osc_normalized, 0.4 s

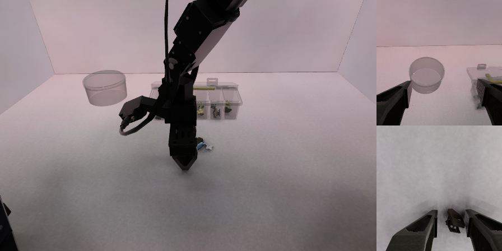R 230 22 15, 0 0 -100, 100 1 0, 26. L 270 268 335, 90 -12 -42, -9 -99 10, 69. Camera -101 11 337, 81 1 -59, 1 -100 -1

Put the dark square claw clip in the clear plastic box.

[0.003, -0.003, 0.304, 0.005, -0.005, 0.004, 0.45, 0.000, 0.000, 0.000, 0.000, 0.000, 0.000, -1.00]
